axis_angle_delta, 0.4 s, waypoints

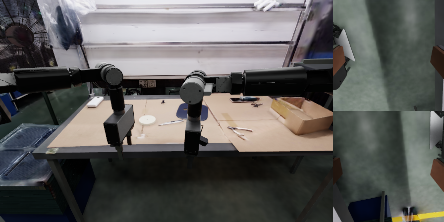R 560 -84 94, 0 0 -100, -98 18 0, 74. L 604 166 93, 0 0 -100, 99 -17 0, 74. Base. Head 0 28. Camera 123 1 521, 88 0 -47, 0 -100 0

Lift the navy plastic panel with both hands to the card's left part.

right position: 0.0 0.0 0.0
left position: 0.0 0.0 0.0; rotation: -0.56 -0.61 0.56 0.1
base: 1.9 -0.6 -0.1
